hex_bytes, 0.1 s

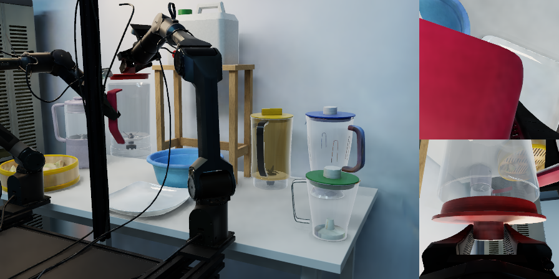R -251 26 1348, -59 53 61, -72 -1 -69, 40. L -281 159 1254, 71 70 -1, -3 2 -100, 18. Camera 421, 0 18 98, 100 1 0

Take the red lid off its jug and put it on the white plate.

8077DB7B6883800856FFF800800800800800800FFF
